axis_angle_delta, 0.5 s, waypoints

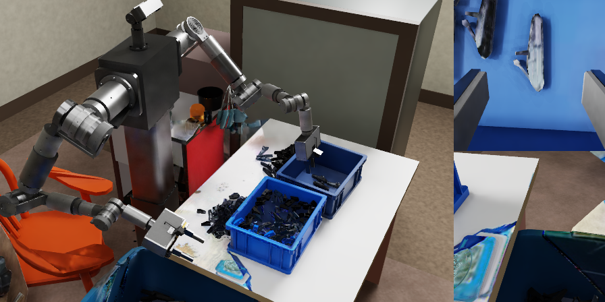R 380 -422 154, 94 -1 -33, -1 -100 0, 80. L 628 197 119, 19 -6 -98, -18 -98 3, 43. Camera 874 -1473 1332, -28 78 -56, 94 34 0

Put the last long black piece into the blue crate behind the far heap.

right position: 0.1 -0.1 0.2
left position: -10.1 -3.0 5.7; rotation: -0.17 -0.44 -0.88 34.0; gripper: 3.2
